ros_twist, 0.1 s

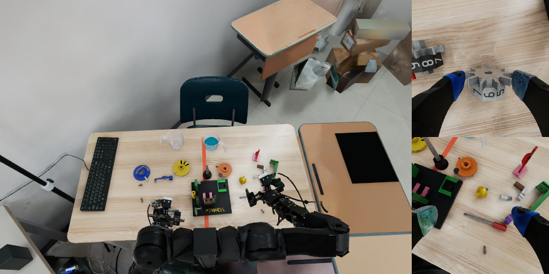R 262 -224 202, 68 32 -66, 42 -91 0, 91. L 208 170 30, 57 -11 -81, -19 -98 0, 56. Camera -87 -10 1242, 50 0 -87, -3 -100 -2

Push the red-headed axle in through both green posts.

right_twist: {linear: {x: 0.000, y: 0.000, z: 0.000}, angular: {x: 0.00, y: 0.00, z: 0.00}}
right_gripper: {position: 0.092}
left_twist: {linear: {x: 0.003, y: -0.011, z: 0.001}, angular: {x: 0.05, y: -0.01, z: -0.03}}
left_gripper: {position: 0.042}
